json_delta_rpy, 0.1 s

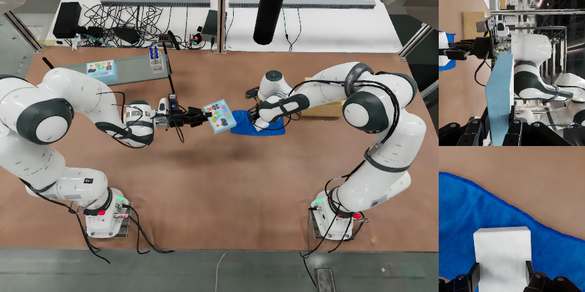R 451 -210 42, -1 0 -100, 44 -90 0, 59. L 331 55 265, 9 -100 0, 1 0 100, 26. Camera -204 25 1159, 40 -2 -91, 1 -100 2

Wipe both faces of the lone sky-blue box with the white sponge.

{"right": {"position": {"x": 0.1, "y": -0.4, "z": -0.1}, "grip": 1.00}, "left": {"position": {"x": 5.4, "y": 6.9, "z": 0.3}, "rotation": {"roll": 0.0, "pitch": 0.0, "yaw": 1.2}, "grip": 0.00}}
